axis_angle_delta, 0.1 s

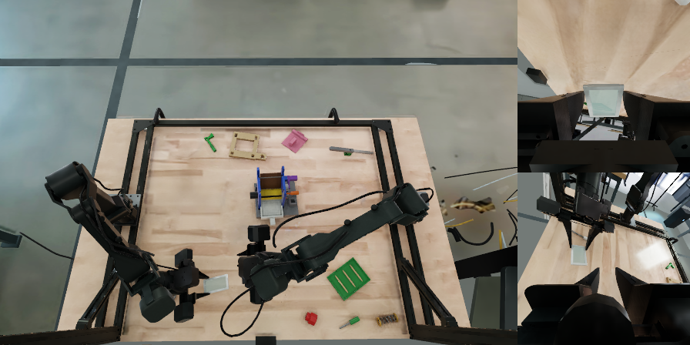R -171 67 183, 19 71 -68, 95 4 30, 23. L -226 175 74, -1 -74 -68, 98 13 -16, 42. Camera -302 28 1027, 42 -1 -91, 0 -100 1

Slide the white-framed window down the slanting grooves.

right position: 0.2 -0.1 0.0; rotation: 0.00 0.73 -0.68 2.6; gripper: 2.3
left position: 0.5 -0.5 0.6; rotation: -0.79 0.37 0.49 3.5; gripper: 0.0
